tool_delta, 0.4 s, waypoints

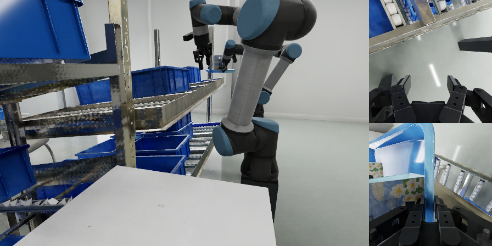R 351 63 2049, -4 73 69, 4 69 -72, 13. L 106 8 1188, 17 93 31, 60 -35 72, 59. Camera 346, 0 26 96, 100 0 0

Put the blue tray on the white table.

R539599402501476474487 L529616529482506483488
